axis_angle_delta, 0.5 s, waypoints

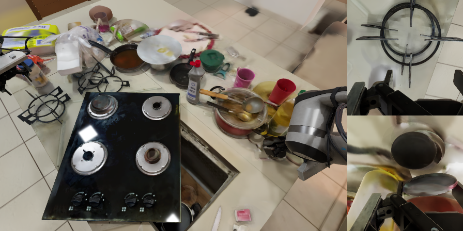R 490 -397 50, 45 14 -88, -48 87 -11, 74. L 656 663 157, -3 0 -100, -85 52 3, 88. Camera 150 0 764, 54 2 -84, 4 -100 0

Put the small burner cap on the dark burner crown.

right position: -8.4 -0.1 5.4; rotation: 0.98 -0.03 0.20 1.1; gripper: 6.4
left position: 0.0 0.0 -0.1; rotation: -0.66 -0.54 0.52 0.1
